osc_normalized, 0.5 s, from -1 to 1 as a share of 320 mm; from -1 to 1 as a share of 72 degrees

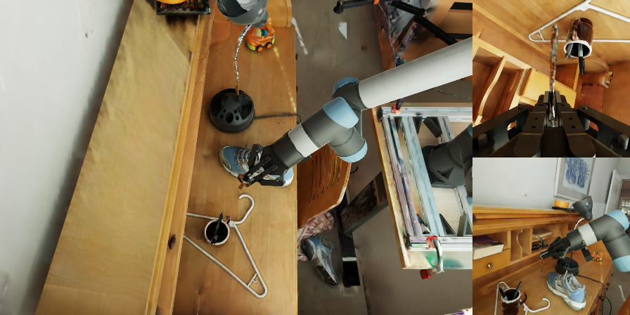R 679 192 257, 72 41 -55, -62 75 -25, 6. Camera 690 519 1049, 3 -44 -90, -100 -7 1

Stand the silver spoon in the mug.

[-0.018, 0.206, -0.032, -0.045, -0.062, 0.110, 1.00]
